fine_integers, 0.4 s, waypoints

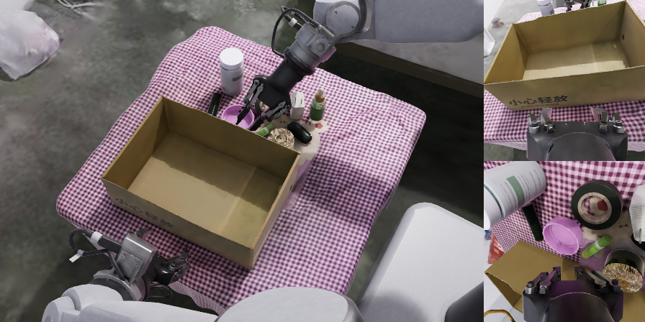R 588 -19 44, 31 67 -68, -87 -8 -48, 23. L 567 251 51, 19 -65 -73, -98 -10 -17, 69. Camera 284 457 869, 27 -43 -86, -85 -53 0
58773,-1928,4434,-18565,13966,2129,2251,56662,25089,5075,18908,-18328,8996,6865

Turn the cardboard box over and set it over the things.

58673,-1763,4317,-18570,13947,2163,2217,56634,25033,4461,18841,-18284,9117,6943
